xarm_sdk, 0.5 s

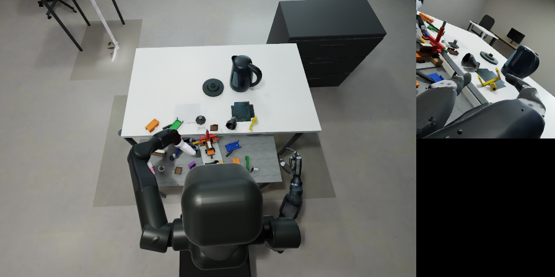R 354 -357 155, 75 66 -3, 58 -64 51, 45, tips -1 95 168, -4 160 182, -10 98 117, -31 99 119, -48 100 120. L 492 111 -17, 64 -62 -45, -66 -13 -74, 30, tips -7 112 158, -6 166 167, 8 110 110, 33 113 109, 41 114 111. Camera 40 24 1092, 40 1 -92, -2 -100 -2
right.set_servo_cartesian([353.9, -356.8, 154.8, 93.4, -59.2, 128.5])
right.set_gripper_position(428)
right.move_thumb(-0.6, 94.7, 168.4)
right.move_index(-4.0, 159.7, 182.0)
right.move_middle(-9.6, 97.7, 117.0)
right.move_ring(-30.6, 98.9, 118.9)
right.move_little(-47.8, 100.4, 120.4)
left.set_servo_cartesian([491.8, 110.8, -16.6, -121.4, -29.4, -117.4])
left.set_gripper_position(289)
left.move_thumb(-7.2, 111.8, 157.7)
left.move_index(-6.4, 166.5, 167.4)
left.move_middle(7.8, 109.5, 109.6)
left.move_ring(32.7, 112.7, 109.3)
left.move_little(41.3, 114.3, 110.9)

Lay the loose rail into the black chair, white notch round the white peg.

right.set_servo_cartesian([353.9, -357.0, 155.0, 93.3, -59.2, 128.5])
right.set_gripper_position(479)
right.move_index(-3.9, 159.3, 182.0)
left.set_servo_cartesian([481.1, 127.0, -9.4, -121.9, -28.4, -117.0])
left.set_gripper_position(344)
left.move_thumb(-7.2, 112.2, 157.6)
left.move_index(-6.4, 166.3, 167.4)
